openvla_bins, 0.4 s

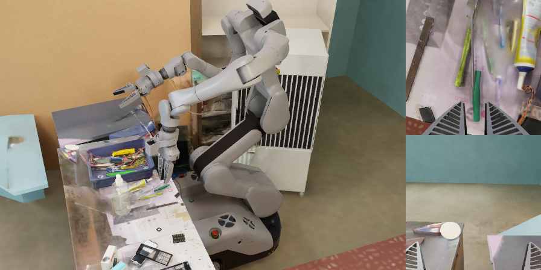R -411 -173 2155, -86 50 -8, -38 -53 76, 119. L -162 184 1858, -12 86 49, -58 -46 67, 23. Base. Camera 1254, 0 -83 -56

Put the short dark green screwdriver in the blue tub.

128 128 128 128 128 128 253 127 134 131 132 132 122 52 128 128 128
